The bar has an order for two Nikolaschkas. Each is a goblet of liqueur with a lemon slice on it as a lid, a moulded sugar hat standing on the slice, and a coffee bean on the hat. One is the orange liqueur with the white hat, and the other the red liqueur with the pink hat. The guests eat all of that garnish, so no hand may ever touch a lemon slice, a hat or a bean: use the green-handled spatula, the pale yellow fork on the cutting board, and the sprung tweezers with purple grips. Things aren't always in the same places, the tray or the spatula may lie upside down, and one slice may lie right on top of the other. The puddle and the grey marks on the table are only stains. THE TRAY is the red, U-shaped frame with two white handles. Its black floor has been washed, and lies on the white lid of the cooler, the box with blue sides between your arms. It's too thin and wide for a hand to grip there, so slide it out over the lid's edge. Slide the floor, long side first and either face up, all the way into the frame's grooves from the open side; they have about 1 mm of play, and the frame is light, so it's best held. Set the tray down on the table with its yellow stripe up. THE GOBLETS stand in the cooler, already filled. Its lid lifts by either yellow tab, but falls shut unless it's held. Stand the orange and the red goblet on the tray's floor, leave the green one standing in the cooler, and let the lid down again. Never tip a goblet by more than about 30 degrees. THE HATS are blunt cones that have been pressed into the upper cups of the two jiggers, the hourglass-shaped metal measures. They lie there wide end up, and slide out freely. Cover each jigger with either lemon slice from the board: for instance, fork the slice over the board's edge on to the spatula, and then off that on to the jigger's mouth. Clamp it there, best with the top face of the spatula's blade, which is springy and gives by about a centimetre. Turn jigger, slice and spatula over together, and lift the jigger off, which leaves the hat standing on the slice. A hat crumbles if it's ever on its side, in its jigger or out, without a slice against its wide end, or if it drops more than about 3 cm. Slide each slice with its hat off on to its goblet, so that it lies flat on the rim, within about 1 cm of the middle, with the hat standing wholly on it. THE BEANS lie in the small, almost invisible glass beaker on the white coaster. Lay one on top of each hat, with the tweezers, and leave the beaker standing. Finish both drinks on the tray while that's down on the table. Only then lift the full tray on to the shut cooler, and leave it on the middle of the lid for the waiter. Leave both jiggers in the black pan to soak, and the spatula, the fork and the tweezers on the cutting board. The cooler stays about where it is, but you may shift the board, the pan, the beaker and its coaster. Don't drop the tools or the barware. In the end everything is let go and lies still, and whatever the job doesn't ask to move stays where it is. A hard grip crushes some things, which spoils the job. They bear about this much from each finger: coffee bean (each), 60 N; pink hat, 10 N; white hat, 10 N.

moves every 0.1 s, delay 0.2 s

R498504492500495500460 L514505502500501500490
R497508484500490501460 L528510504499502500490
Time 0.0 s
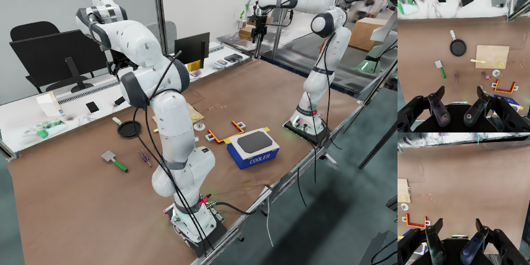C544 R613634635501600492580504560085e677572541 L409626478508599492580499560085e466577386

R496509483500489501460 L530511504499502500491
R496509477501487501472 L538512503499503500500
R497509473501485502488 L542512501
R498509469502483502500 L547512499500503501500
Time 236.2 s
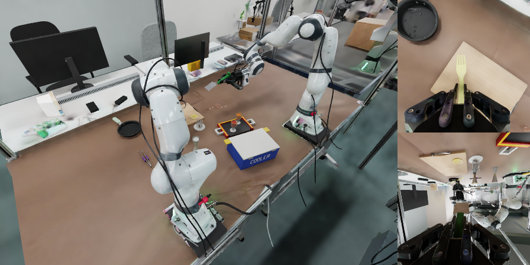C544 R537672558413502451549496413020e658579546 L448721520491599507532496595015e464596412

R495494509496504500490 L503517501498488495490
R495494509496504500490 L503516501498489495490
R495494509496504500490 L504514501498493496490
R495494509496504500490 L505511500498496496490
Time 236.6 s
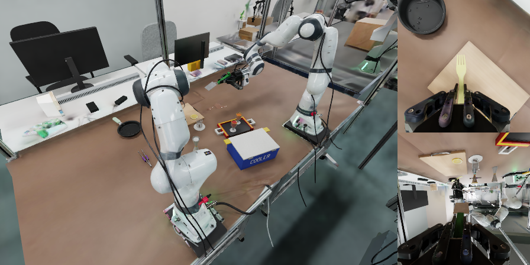C544 R537671558413502451549496413020e658579546 L447723521491599506520496598015e464598414

R495494509496504500490 L505509500498498497490
R495494509496504500490 L505508499499499497490
R496495507497503500490 L505508499499500497490
R497497505498502499490 L505508499499500496490
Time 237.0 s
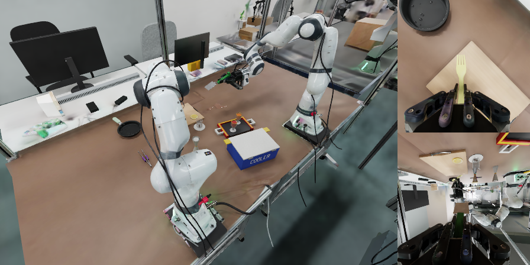C544 R536671559412501453547494412020e658579546 L447724521491600505517497599015e464599415

R498498502 L505508499499500496490
R498499501 L505508499499500496490
R498500501 L504508499499500496490
R498500501 L504508498499500497490
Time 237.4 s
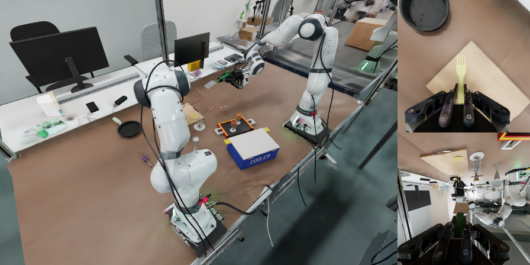C544 R536670560411500454546493411020e658578546 L448724521491600505517497599015e464599415

R498501501 L503507499499501497490
R498501500 L503506499
R498501500 L503505500
R498501500 L503505500
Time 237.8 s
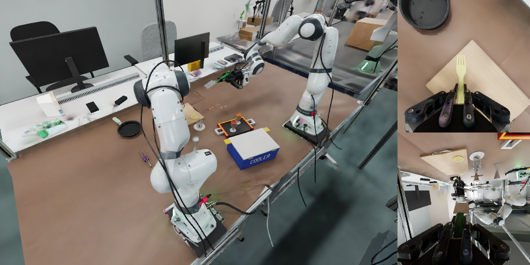C544 R536670560411500454546493411020e658578546 L448725521492600504516497599015e464599415

R498501500 L503505500
R498501500 L503505499
R498501500 L503505499
R498501500 L502505499
R498501500 L502504500
L502503500
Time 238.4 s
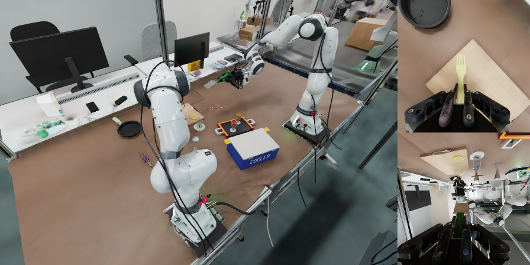C544 R536670560411500454546492411020e658578546 L448725521493600504515497599015e464599415

L502503500
L502503500
L502503500
L502503500
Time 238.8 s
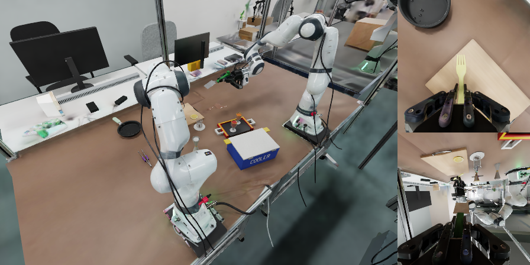C544 R535670560411501454545492411020e658578545 L448725521493600504515497599015e464600415

L501503500
L500502500
hold
hold
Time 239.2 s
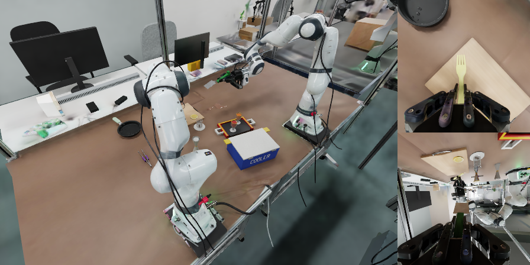C544 R535670560411501454545492411020e658578545 L449726521495600504517497599015e464600416

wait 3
L500506499500498500490
L499512499499496500490
L499516500499495500490
L500517501500495500490
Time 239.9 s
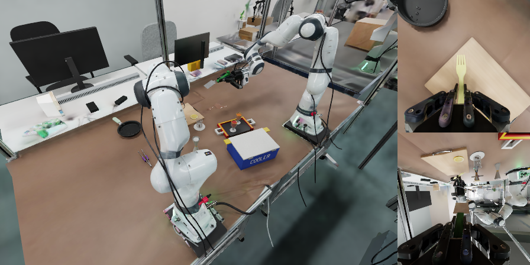C544 R535670560411501455545493411020e658578545 L449727521495600503517498599015e464601416

L500514502500494500490
L500512503501495500490
L500510504502496500490
L500507504502496501490
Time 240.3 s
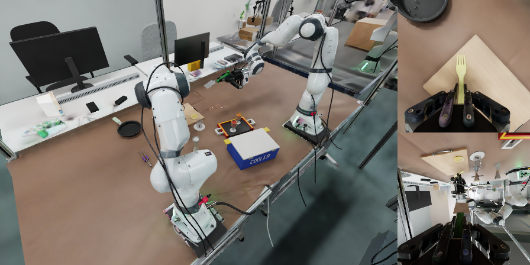C544 R535670560411501455545493411020e658578545 L448732520495600501515499599015e464603418

L500507505502496501490
L500508505502496501490
L500507506503497501490
L500505505503497501490
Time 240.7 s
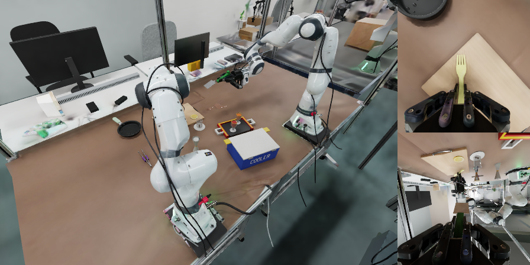C544 R535670560411501455545493411020e658578545 L448733520495600501514500599015e464604418

L500503505503497501490
L499502505502497501490
L499501505502497501490
L499501504502497501490
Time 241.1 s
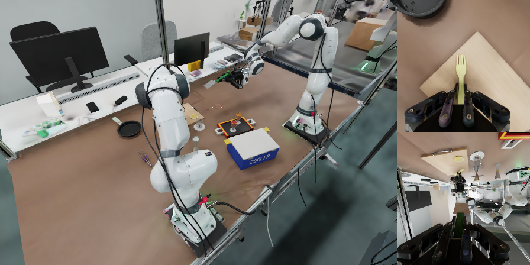C544 R535670560411501455545493411020e658578545 L449734520495600501514500599015e464604419

L500502504502497501490
L500502503502497501490
L500502503502497501490
L499502503502497501490
L499502503502497501490
L499502503502497501490
L500502503502497500490
L500502503502497500490
L500501503502497500490
L500501503502497501490
